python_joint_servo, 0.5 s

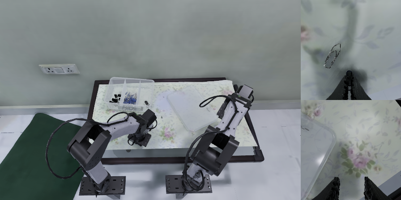R joints -37 87 70 -54 0 -1, 269 -407 136, 25 -20 -95, -61 -79 1, 30. L joints -41 95 52 -45 -1 -14, 203 24 13, 3 -1 -100, -47 -88 0, 6. Camera -153 -37 938, 56 0 -83, -2 -100 -2
right.servo_j([-0.653, 1.526, 1.230, -0.939, 0.002, -0.009])
right.gripper.move(0.030)
left.servo_j([-0.714, 1.664, 0.904, -0.783, -0.014, -0.242])
left.gripper.move(0.006)

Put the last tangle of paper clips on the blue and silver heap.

left.servo_j([-0.714, 1.589, 1.034, -1.002, 0.001, -0.234])
left.gripper.move(0.002)
